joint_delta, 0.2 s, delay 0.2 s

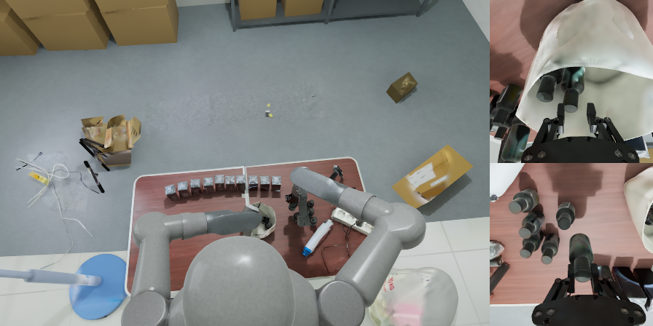R joints 84 47 -114 -88 -30 -41 52, 407 -245 167, -1 0 -100, 0 100 0, 20. L joints -62 6 105 -80 61 -27 -48, 366 -101 105, 23 -26 -94, 53 84 -11, 28. Camera 51 -24 1369, 43 -1 -90, -7 -100 -2

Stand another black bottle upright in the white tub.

R541403541454674661646494 L470641472311446565372506
